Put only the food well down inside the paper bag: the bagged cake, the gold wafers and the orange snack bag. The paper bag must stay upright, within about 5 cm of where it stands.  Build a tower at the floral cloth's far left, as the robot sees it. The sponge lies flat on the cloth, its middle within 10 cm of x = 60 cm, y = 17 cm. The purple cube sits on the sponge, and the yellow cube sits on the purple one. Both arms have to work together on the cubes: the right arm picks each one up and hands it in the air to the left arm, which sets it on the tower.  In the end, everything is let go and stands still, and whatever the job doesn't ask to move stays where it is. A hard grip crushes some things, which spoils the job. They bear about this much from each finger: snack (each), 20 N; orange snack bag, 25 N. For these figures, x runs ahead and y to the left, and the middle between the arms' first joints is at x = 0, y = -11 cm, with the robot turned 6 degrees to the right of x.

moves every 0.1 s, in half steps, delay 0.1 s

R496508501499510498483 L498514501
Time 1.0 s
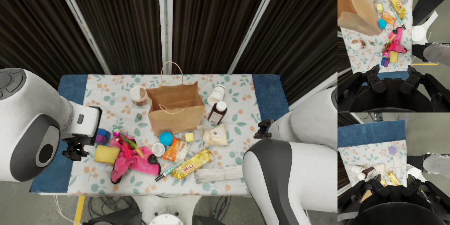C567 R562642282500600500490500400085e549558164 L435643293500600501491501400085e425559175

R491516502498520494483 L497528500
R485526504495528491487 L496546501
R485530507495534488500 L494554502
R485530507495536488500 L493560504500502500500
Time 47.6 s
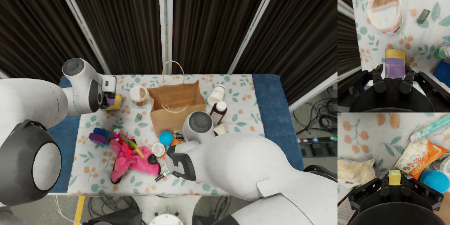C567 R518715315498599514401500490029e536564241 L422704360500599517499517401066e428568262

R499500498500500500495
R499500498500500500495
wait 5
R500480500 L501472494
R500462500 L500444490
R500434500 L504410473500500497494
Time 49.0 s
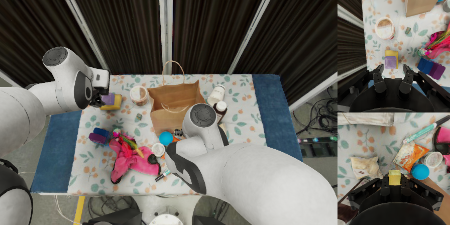C567 R516698313495599514400496491029e541557228 L425683350507599514500514401060e428557244

R489472493499500506490 L518488462497502490500
R484476490499502511490 L518480459495500491500
R476480483499502514490 L524482454494500487500
R465470480500502518490 L533478436494502484500
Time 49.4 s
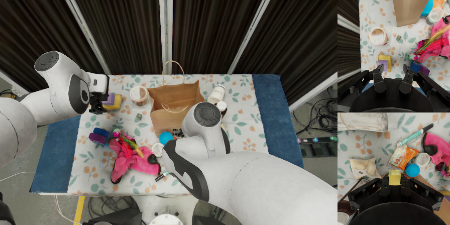C567 R512693311488598513401489492029e544554222 L430680340515598509500510400060e428554236

R479476487500502513490 L520482458497502490500
R479482487499500514490 L518484462497500490500
R474482485498500517490 L526484456494500487500
R464472481498502520490 L533476436493502482500
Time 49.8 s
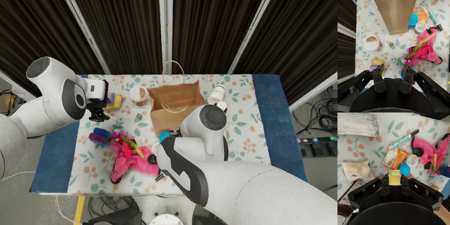C567 R506688308478597513403479493029e545553218 L435676330524597506501506400060e428552227

R477478488500502513490 L520480458497500490500
R479484487500500513490 L523484465498500488500
R474482485500502516490 L533486458497500484500
R462472479500502518490 L543476442495502478500
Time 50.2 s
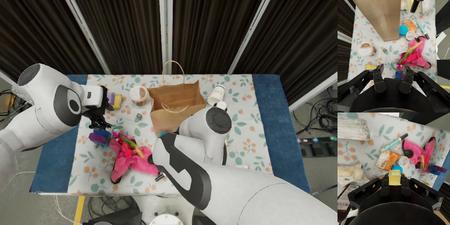C567 R501684304468594513405469495029e546552213 L441672320533594503501502400060e428551218

R476478486500500513490 L522480461499502486500
R477484488500500513490 L527486467499500486500
R474482488500502516490 L540486464499500480500
R464472481501502520490 L554478446498502476500
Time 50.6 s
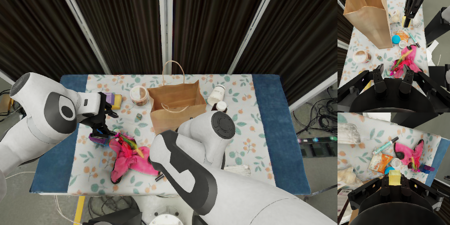C567 R495680301459590513409459496029e547551209 L448669311545589500500500400060e427550210

R477478485500502513490 L527484467500500484500
R479482487500502513490 L531486472502500483500
R469478484498502517490 L546486470501500476500
R461470481499502521490 L555480457500500472500
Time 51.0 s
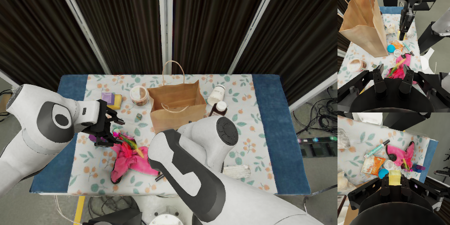C567 R489676297450586513413450498029e549551206 L456665303558582500500500400060e426551202

R469474484501502517490 L545482463501500476500
R479482487501500514490 L540484473502500480500
R481484490500500513490 L535490479500500484500
R485486494500502510490 L527490483500500487500
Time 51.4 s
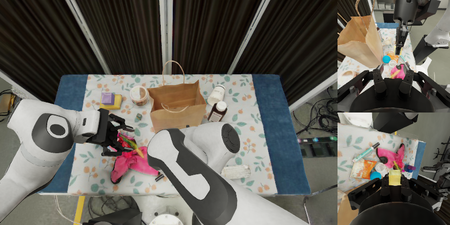C567 R483672294442580513419441499029e551550203 L465662297569572500500499400060e425552197

R489488496501502507490 L520492486501500489500
R492494496 L511494494502498493500
R493492498 L511496494502498496500e506502492
R493492498501500504490 L512496495502500496500e508500494
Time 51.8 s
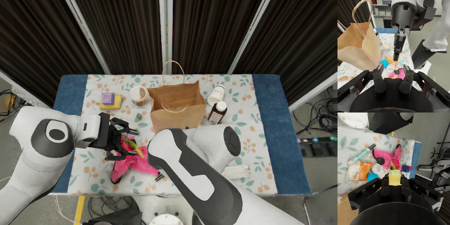C567 R482671293440579514421439500029e551550202 L468661294573569500500500400060e424552194

R492492496 L512496493501500494500
R493492498499500506490 L509496492501500494500
R493492498 L509494492502500493500
R492490499501500507490 L512494493502500493500
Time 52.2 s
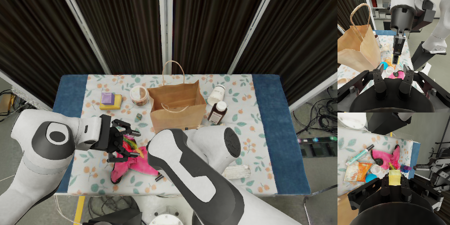C567 R480670292438577513422437500029e552550201 L470660292575566500500500400060e425552193

R494494499 L507498496
R497496500
hold
R500496503
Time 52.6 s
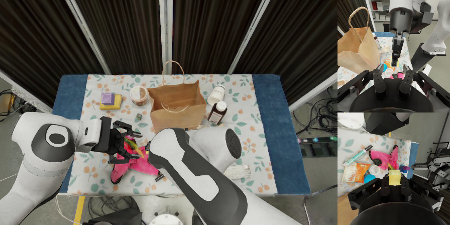C567 R480669292436576513423436500029e552550201 L471659292577564500500500400060e424552192

R500496503
R500496503
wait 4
L516514497
L533528493
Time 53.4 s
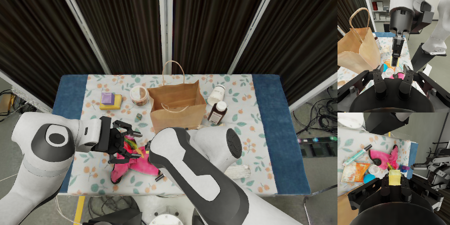C567 R480669292436576514424435500029e552550201 L472660292577564500500501400060e424552194

L543538493
L537534498
L531526503
L530526501
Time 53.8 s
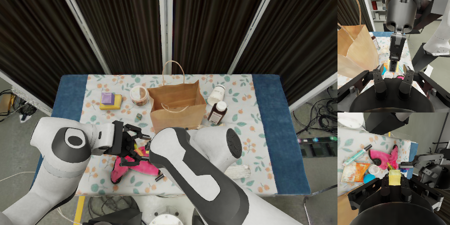C567 R480669292436576514424435500029e552550201 L480667291577564500500500400060e425551198

L520516502500500500464
L507506502500500500464
L497498503500500500468
L497498500500500500477
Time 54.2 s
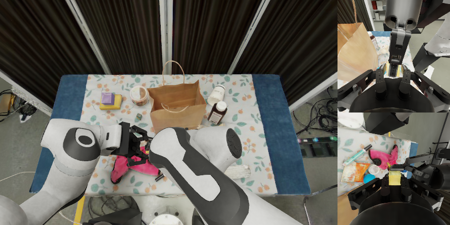C567 R480669292436576514424435500029e552550201 L482669291577564500500501400038e426551202

L499500498498500501487
L500500497498500501495
L500500497499500498495
L500500497500500500495
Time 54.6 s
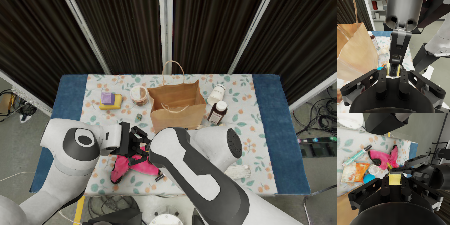C567 R480669292436575513424435500029e552550201 L482669291576564501500500400029e426551201

hold
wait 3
R501502502502500499518
R501502502502500499518
R501502502502500499517
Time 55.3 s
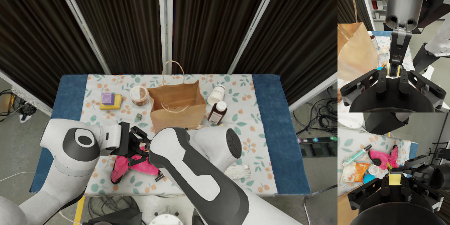C567 R480669292437576514423436499038e552550201 L482668291577564500500500400029e426551201

R496498498498500501508
R494496499
hold
hold
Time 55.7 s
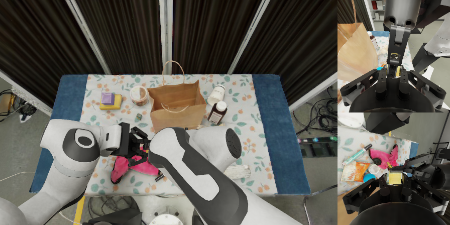C567 R480669293436576514423436499046e553550200 L482668291577564500500500400029e426551201

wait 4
R519476495
R539454491
R535460492
R541474493498494494534
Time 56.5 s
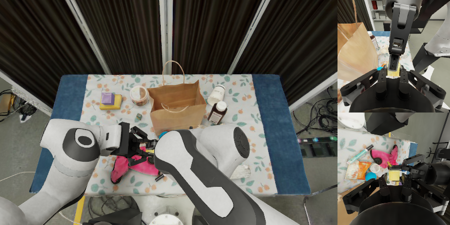C567 R485662291436575514424435499046e556550194 L482669291576564501500500400029e426551201

R550484498499490486534
R555472501500490487530
R554488502500484484521 L486500509498500504490
R553518505498476473512 L474500516499500508490
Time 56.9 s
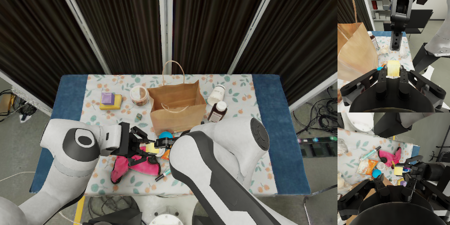C567 R494659291442581509419443492077e559551188 L482669291576565500500500400029e426551201

R562528516499474467500 L458498527500500516490
R559518519499474470500 L452498529500500518490
R560518513500474472500 L446498532499500521490
R561520514500474472500 L441498533499500521490
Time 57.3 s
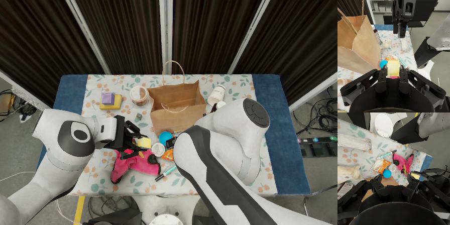C567 R507664294461592499411462475080e556550192 L472668298567574501500501400029e426551202

R562520516500474472500 L440500534498500523490
R560518516499472470500 L441500535498500523490
R560518516500472469500 L444502539498500523490
R560518516500474469500 L445504540499500524490
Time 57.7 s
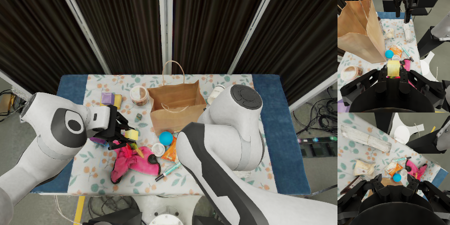C567 R520668296482598494412481457080e553550197 L459669305554584500500500400029e428550206

R558520514501474473500 L445508540498500523490
R555522517500470474500 L446508542499500521490
R546526519501466479500 L447512543499500521490
R539526519502466483500 L450512546499500521490
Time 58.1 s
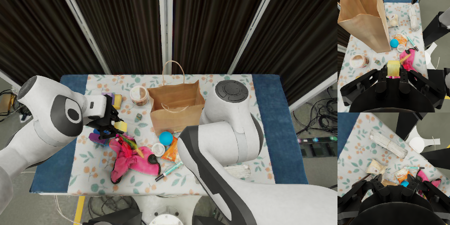C567 R531673299502600492422497438080e552550203 L448670314540592500500500400029e428550213

R529528520502464490500 L454514548499500521490
R525528521499462493500 L453516549499500521490
R519532520499462496500 L454518548498498520490
R518530522500462497500 L457520548498498520490
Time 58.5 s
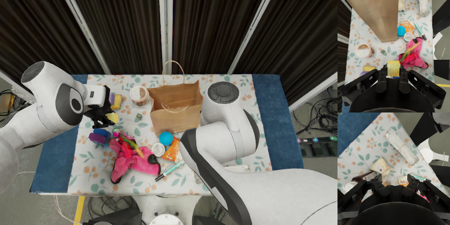C567 R536679303509599494442500419080e551551209 L438674324526597500500500400029e428551223

R518530522500462497500 L457520551500500518490
R518530519500462497500 L459520551501500520490
R517532520500462497500 L458518550500500518490
R518530522500460497500 L458518550498500520490
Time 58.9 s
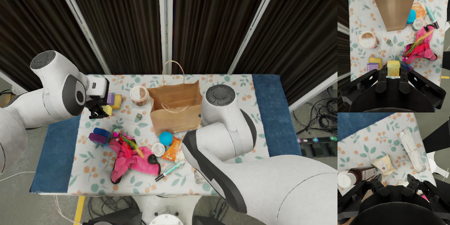C567 R539685306512599497467501405080e550552216 L429678335512599500500500400029e428554234

R518530522499460496500 L463516543498498517490
R517528520499462496500 L469514538499498514490
R510518512499478498500 L484506518501500507490
R511518514500480500500 L489504512501500504490
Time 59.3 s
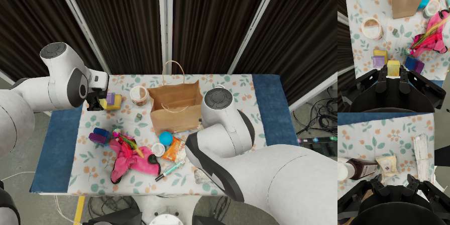C567 R541691309515599499491500400080e549554221 L423681343502600500500500400029e427556242

R513518515500472497500 L492502509501500504490
R511520514500478497500 L492504509
R509518511502482499500 L497502505
R507510512500480500500
